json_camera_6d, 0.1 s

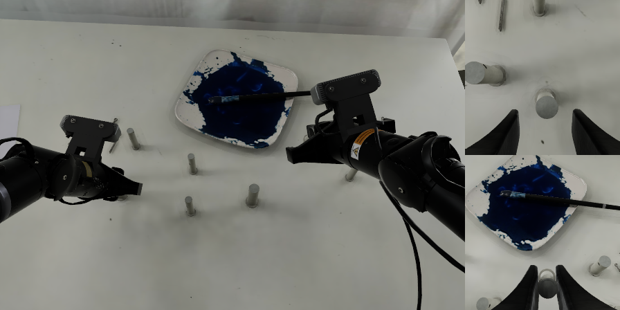R 137 -39 614, -27 -24 93, 94 -27 20, 13. L -224 48 691, 6 13 99, 98 18 -8, 39. Camera 716, 2 -49 -87
{"right": {"position": [0.137, -0.039, 0.614], "rotation": [-0.203, -0.932, -0.302, 0.942, -0.270, 0.201], "gripper": 0.013}, "left": {"position": [-0.224, 0.048, 0.691], "rotation": [0.190, -0.975, 0.118, 0.980, 0.181, -0.082], "gripper": 0.039}}

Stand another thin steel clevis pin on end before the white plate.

{"right": {"position": [0.095, -0.034, 0.616], "rotation": [-0.266, -0.920, -0.288, 0.910, -0.338, 0.239], "gripper": 0.000}, "left": {"position": [-0.224, 0.048, 0.691], "rotation": [0.189, -0.975, 0.119, 0.980, 0.180, -0.083], "gripper": 0.040}}
